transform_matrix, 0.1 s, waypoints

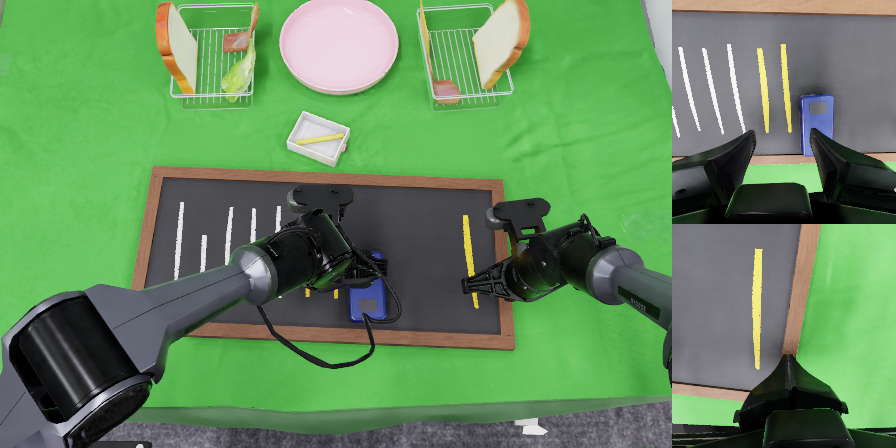R 266 -251 34, 13 2 -99, 12 -99 0, 0. L 277 13 72, 20 -2 -98, -4 -100 2, 67. Camera 13 6 871, 39 -1 -92, -1 -100 1
right matrix: 0.984 0.121 0.132 0.266 0.120 -0.993 0.018 -0.251 0.134 -0.002 -0.991 0.034; gripper: 0.000
left matrix: 0.979 -0.038 0.199 0.277 -0.034 -0.999 -0.024 0.013 0.199 0.016 -0.980 0.072; gripper: 0.067

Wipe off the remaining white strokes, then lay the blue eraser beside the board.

right matrix: 0.983 0.125 0.134 0.265 0.124 -0.992 0.011 -0.252 0.134 0.005 -0.991 0.023
left matrix: 0.979 -0.056 0.194 0.275 -0.054 -0.998 -0.016 -0.008 0.195 0.005 -0.981 0.078; gripper: 0.075
